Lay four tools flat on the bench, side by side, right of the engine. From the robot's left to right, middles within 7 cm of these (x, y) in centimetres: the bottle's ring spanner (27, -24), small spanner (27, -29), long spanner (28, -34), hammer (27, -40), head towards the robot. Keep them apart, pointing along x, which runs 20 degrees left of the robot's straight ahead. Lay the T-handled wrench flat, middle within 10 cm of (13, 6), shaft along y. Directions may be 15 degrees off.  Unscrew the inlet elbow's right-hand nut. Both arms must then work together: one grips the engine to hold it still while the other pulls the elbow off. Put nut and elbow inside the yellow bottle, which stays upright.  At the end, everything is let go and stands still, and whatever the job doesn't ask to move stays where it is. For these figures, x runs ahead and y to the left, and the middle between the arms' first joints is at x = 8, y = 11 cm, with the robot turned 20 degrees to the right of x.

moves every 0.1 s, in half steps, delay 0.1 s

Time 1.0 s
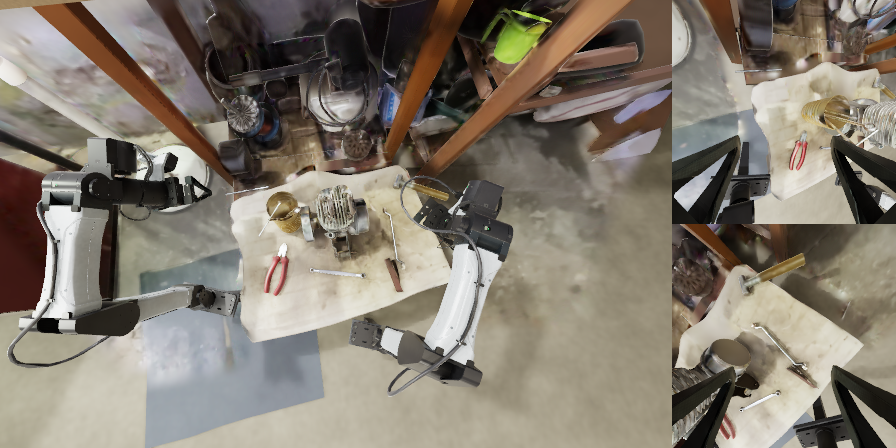C575 R571661295503595532580517442088 L403651310532590529594465505088

R506510562507534508470 L542522492475488473464
R506522562504536508489 L542526492472486474481
R507522570506538509494 L546526490472488471492
R506514562507532508500 L541524489474490475500
R506522565506536509500 L544528491473488472500
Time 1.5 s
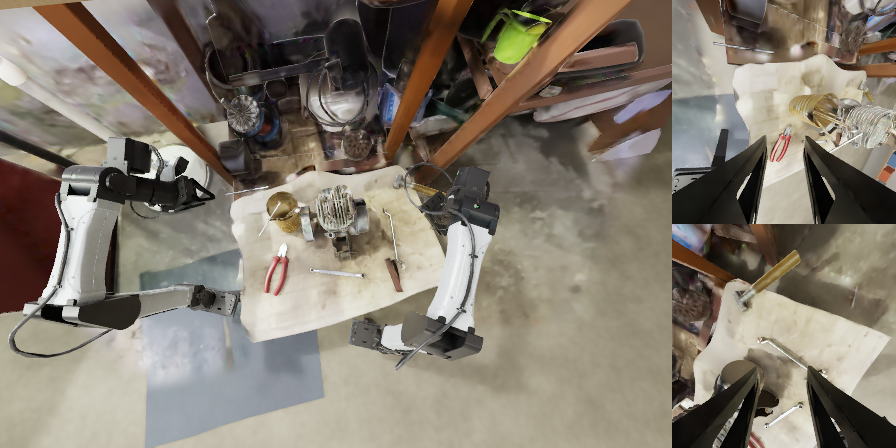C575 R572670305503596529564521426049 L409656309542589518587455520041

R507524570506538509500 L549528492475486471500
R505514566508532506500 L544524496478488473500
R505522566506536509500 L546524495476486472500
R507522573507540510500 L551526496474484468500
R506514565508534506500 L545522494478488473500
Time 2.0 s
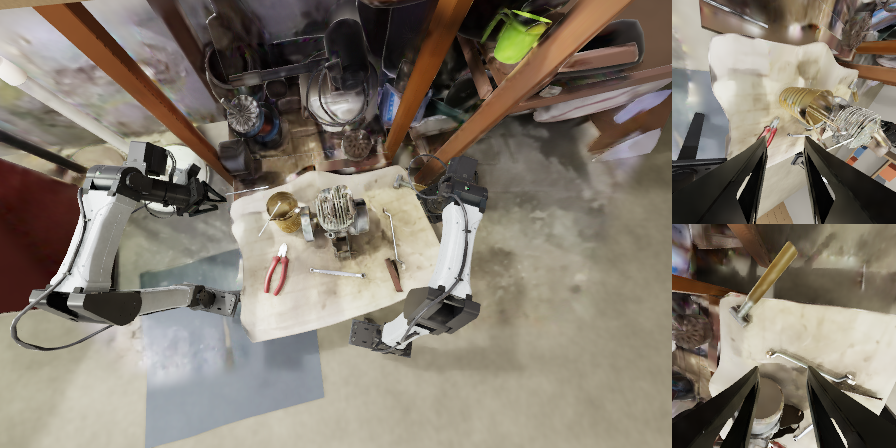C575 R573679315502597526545523414049 L415662308553584509578447534041

R503524565506536509500 L549520492475484471500
R504524574507540510500 L555520494475482466500
R504514561508532506500 L545514494479486471500
R501524558506534509500 L547508488475484471500
R500524566507540510500 L553506490474482468500
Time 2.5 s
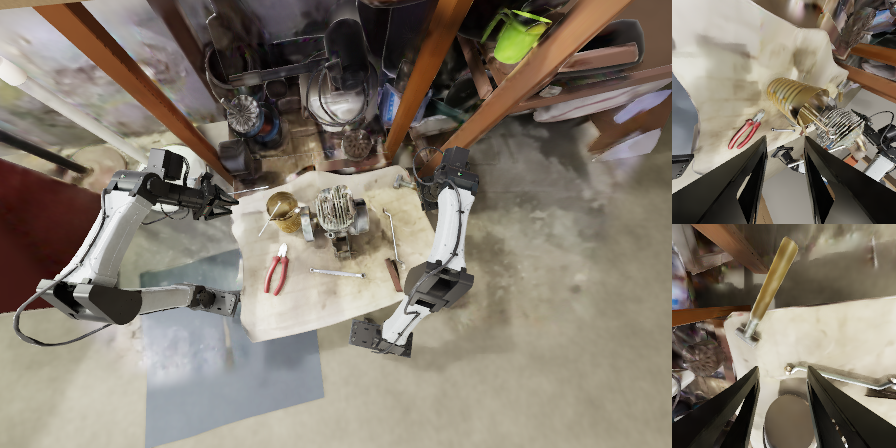C575 R574688325501597525523524406049 L422668308565576505565442549041

R501534574508546513500 L558506484468480463500
R499546570505548516500 L559500479463478459500
R498550566504550518500 L558490476460478460500
R496548565505550519500 L558484474460478460500
R491526548508536513500 L543478477470486470500
